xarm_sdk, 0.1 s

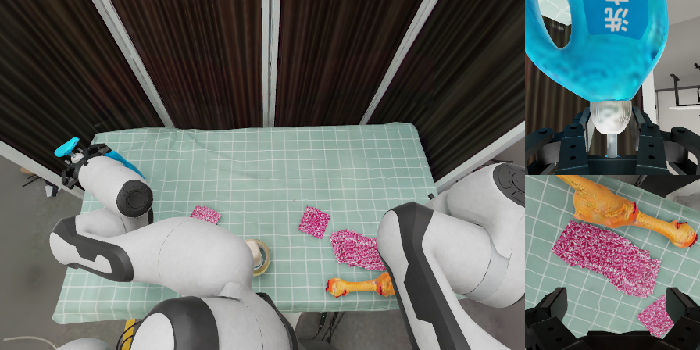R 357 -339 240, 0 0 -100, -43 90 0, 85. L 511 485 255, 45 79 -42, -87 50 0, 32. Camera 198 -37 890, 42 5 -90, 8 -100 -2
right.set_servo_cartesian([356.8, -339.1, 240.5, -179.8, 0.0, -154.5])
right.set_gripper_position(849)
left.set_servo_cartesian([511.2, 485.4, 255.1, 179.9, 65.2, -119.8])
left.set_gripper_position(322)

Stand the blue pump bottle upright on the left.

right.set_servo_cartesian([356.8, -339.1, 240.3, -179.8, 0.1, -154.5])
right.set_gripper_position(850)
left.set_servo_cartesian([511.6, 486.3, 251.8, 179.4, 68.5, -120.2])
left.set_gripper_position(0)
